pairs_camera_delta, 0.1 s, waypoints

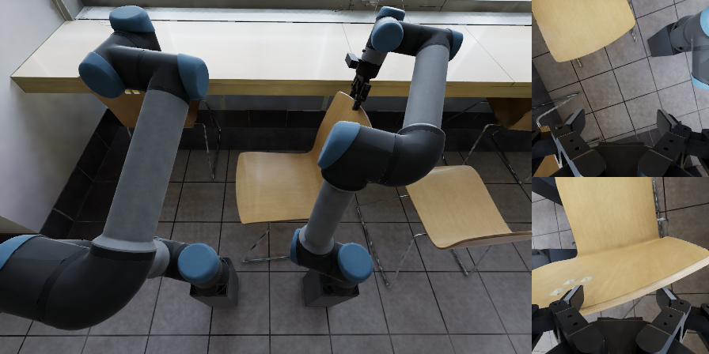R 335 -284 912, -16 73 67, 10 -66 74, 85. L -277 -159 720, -1 55 83, -33 78 -53, 84. Camera 684, 1 -55 -83

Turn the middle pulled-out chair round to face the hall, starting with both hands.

R: position x=-7 y=-12 z=+2 rotation rx=+0.5 ry=-0.6 rz=-0.9 grip=-1 | L: position x=+0 y=+0 z=+0 rotation rx=+0.0 ry=+0.0 rz=-0.1 grip=+1
